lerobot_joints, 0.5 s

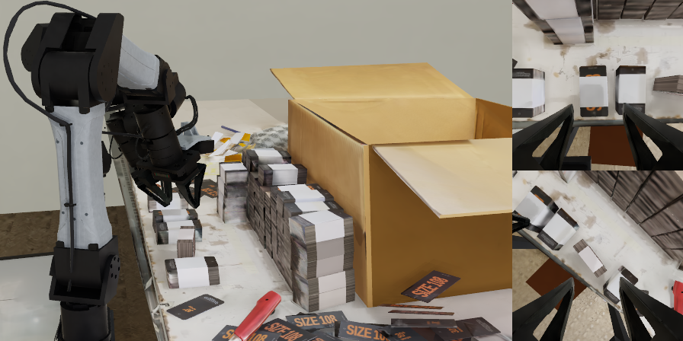R joints 65 90 68 -50 9 20, 174 -10 131, 28 21 -94, 67 -74 3, 63. L joints -55 58 32 -48 -21 -53, 159 188 78, 44 -1 -90, 1 -100 1, 68. Camera 34 -1218 508, 22 94 -26, 97 -23 0
{"right_j1.pos": 64.5, "right_j2.pos": 89.7, "right_j3.pos": 68.1, "right_j4.pos": -49.6, "right_j5.pos": 9.2, "right_j6.pos": 20.4, "right_grip.pos": 64, "left_j1.pos": -55.0, "left_j2.pos": 57.8, "left_j3.pos": 31.8, "left_j4.pos": -47.8, "left_j5.pos": -20.8, "left_j6.pos": -52.5, "left_grip.pos": 70}

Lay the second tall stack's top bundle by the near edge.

{"right_j1.pos": 62.5, "right_j2.pos": 105.3, "right_j3.pos": 84.7, "right_j4.pos": -63.7, "right_j5.pos": 3.0, "right_j6.pos": 0.9, "right_grip.pos": 64, "left_j1.pos": -25.0, "left_j2.pos": 73.9, "left_j3.pos": 57.5, "left_j4.pos": -50.8, "left_j5.pos": -10.1, "left_j6.pos": -21.7, "left_grip.pos": 71}
